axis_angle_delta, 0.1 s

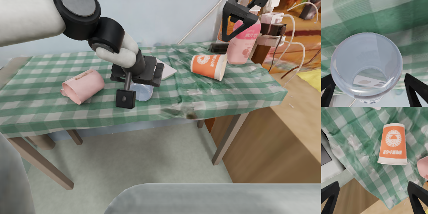R 470 -109 204, 24 14 -96, 89 -43 16, 89. L 454 119 53, 47 -9 -88, 20 98 1, 89. Base. Camera 64 60 345, 69 1 -72, 0 -100 0

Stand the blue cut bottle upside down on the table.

right position: 0.0 0.0 0.0; rotation: -0.52 -0.56 -0.65 0.1
left position: 0.1 0.0 -0.3; rotation: -0.14 -0.99 0.01 0.1
base: 0.0 0.0 0.0
